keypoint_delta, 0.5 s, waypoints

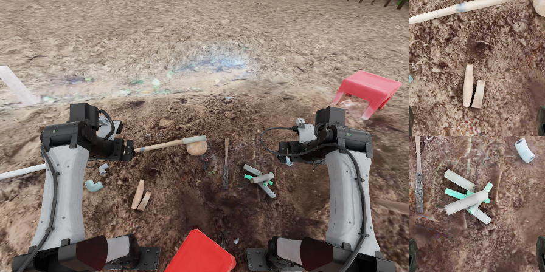R 322 507 359, -1 89 46, 100 3 -3, 98. L -294 510 365, 3 89 45, 100 -3 -1, 98. Camera 835, 1 75 66, 100 -2 0

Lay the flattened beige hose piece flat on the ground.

L501538507482506499501497498
